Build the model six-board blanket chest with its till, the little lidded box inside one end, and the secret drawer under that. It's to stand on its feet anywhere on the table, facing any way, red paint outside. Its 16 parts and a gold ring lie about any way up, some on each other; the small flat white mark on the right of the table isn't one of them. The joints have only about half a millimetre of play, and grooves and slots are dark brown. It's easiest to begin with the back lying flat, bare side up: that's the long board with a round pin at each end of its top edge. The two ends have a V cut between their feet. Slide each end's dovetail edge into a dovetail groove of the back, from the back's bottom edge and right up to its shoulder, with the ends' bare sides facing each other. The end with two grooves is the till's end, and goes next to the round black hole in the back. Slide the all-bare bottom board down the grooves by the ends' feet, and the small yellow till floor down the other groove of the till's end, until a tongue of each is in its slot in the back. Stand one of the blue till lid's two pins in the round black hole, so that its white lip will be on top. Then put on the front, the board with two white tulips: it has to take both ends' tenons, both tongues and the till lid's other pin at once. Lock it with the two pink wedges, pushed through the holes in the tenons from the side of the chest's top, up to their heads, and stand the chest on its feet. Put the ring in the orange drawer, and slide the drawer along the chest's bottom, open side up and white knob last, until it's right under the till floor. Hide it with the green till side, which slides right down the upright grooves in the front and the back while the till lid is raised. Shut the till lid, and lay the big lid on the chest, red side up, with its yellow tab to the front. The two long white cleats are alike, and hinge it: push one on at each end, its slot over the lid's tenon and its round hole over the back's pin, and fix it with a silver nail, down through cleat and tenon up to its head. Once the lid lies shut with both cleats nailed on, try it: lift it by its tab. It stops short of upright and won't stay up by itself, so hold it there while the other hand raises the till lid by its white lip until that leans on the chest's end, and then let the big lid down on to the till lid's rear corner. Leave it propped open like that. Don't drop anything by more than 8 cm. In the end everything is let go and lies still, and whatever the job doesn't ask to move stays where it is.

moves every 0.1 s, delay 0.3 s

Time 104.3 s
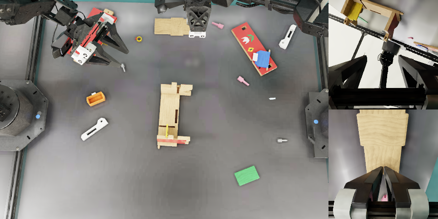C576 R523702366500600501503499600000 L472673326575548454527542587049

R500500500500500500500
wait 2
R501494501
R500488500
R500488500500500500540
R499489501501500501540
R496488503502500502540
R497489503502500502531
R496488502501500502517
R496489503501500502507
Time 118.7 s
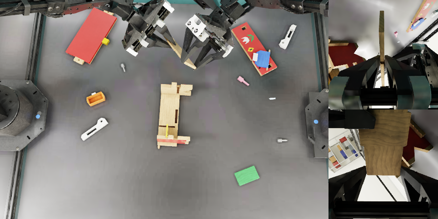C576 R514673322435550443560580501055 L505676337570569480566450556006

L500498500
L501497500
L501497499
hold
R509494507 L500498501
R517488514 L500498501
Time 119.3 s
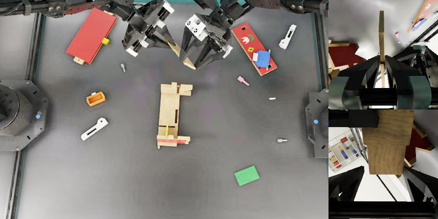C576 R514672322435550443560580501060 L505677337570569480566450556006

R533482511
R546479507
R556480494 L505488493500504499495
R560483485 L511477485499508500495
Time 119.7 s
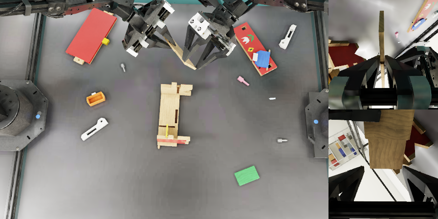C576 R517670322436550442560580503060 L505677337570569480566450556006

R553489482 L516460471499515502495
R545493482 L518448460499520504495
R532499486 L513458444503527514495
R522500490 L507473435507532522495
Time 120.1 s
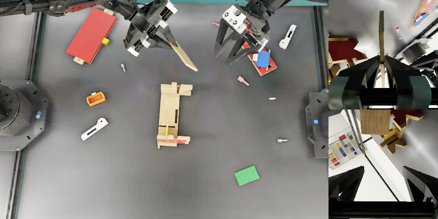C576 R536662320435550443559580503060 L507673334568569475569452553006

R512504496 L501500435512532529495
R506504499 L496519441516530533495
R503505501 L494524457518522530495
R502505502 L493523468518517526495
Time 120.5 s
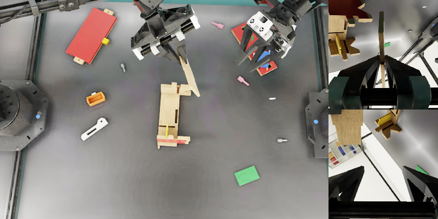C576 R546659315435550443559580504060 L511659315543580459590465526005

R502505502 L496521485512509515495
R502505502 L498521497507504507495
R501504502 L500515505503500503495
R501504502 L499510506
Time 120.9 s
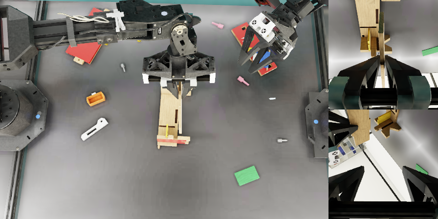C576 R547659314435550443559580504060 L508666298503595470600495496005

R500503501 L498508504
L498506504
L498506503
L498506503
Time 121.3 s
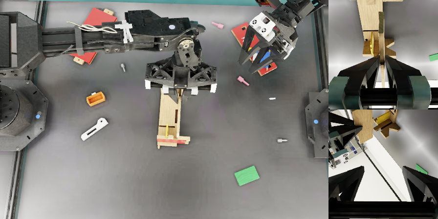C576 R547660315435550443560580502060 L508669297500596473600498493005

L498504503
L499504503
L499502503
L499501502
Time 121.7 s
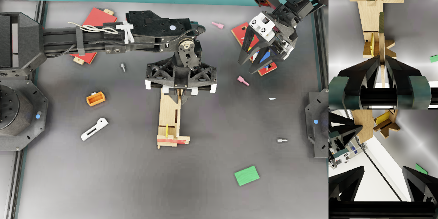C576 R547660315435550443560580502060 L508670297499596474600499493005

hold
hold
hold
hold
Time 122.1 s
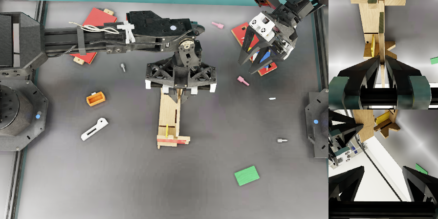C576 R547660315435550443560580502060 L508671298498596474600500494006

L500502500
L500505500500501499495
L500506500
L500506500
L500507501
L500506501
L500507501
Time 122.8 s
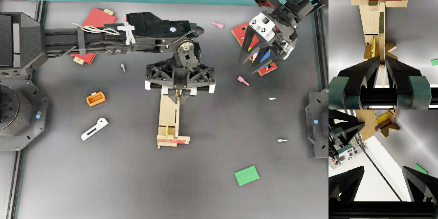C576 R547660315435550443560580502060 L508672298498596474600500494006

L500508500
L500507500
L500508500
L500509500
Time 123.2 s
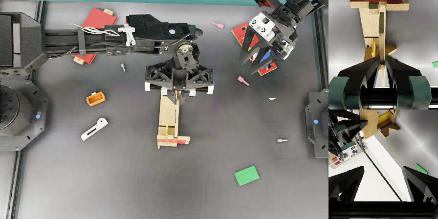C576 R547660315435550443560580502060 L507674298498597474600500494006

L501508500
L500505500
L500502500
hold
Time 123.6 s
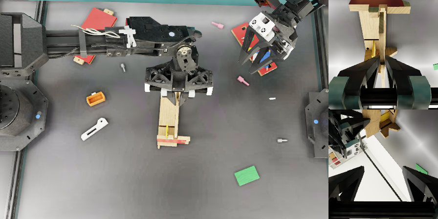C576 R547660315435550443560580502060 L507677298499597474600500494006

hold
hold
L501501500501501500495
hold
L501501500
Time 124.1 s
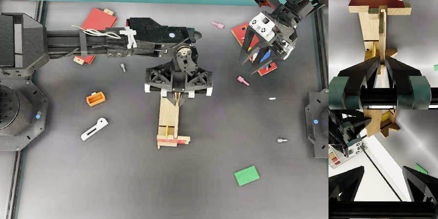C576 R547660315435550443560580502060 L507678298499597474600500494006

L501501500
L501501499
L501503499
L500504499
